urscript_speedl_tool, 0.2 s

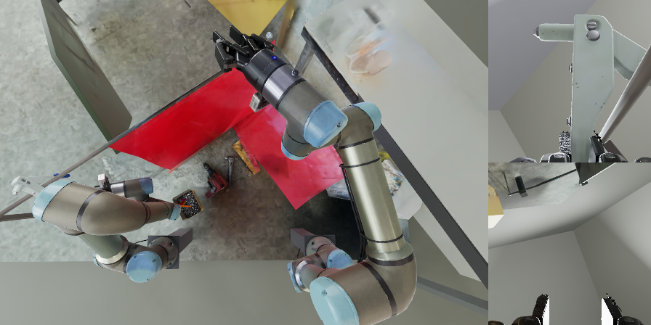R -34 409 351, -62 19 76, -77 -35 -54, 44. L -673 784 -28, -87 -45 -21, -46 59 66, 16. Camera 1568, 2 99 15, 100 -2 0

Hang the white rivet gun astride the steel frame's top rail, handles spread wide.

speedl(in_tool([0.000, 0.000, 0.000, 0.00, 0.00, 0.00]), a=5) # right
rq_move(127) # right
speedl(in_tool([-0.006, 0.008, -0.001, 0.03, -0.01, -0.06]), a=5) # left
rq_move(255) # left
